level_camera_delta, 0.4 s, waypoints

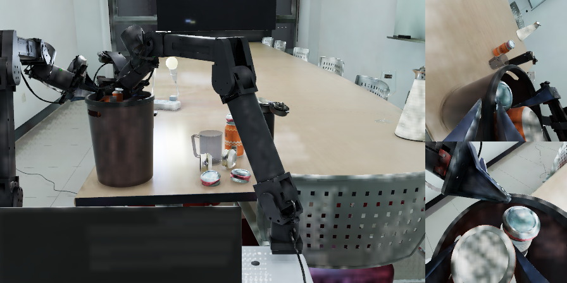R -288 244 1224, -66 64 40, 63 18 76, 65. L -340 245 1292, 80 46 37, 59 -70 -41, 19. Camera 488, 0 29 96, 100 1 0

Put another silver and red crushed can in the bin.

R499508502500502498512 L500500500500500500496
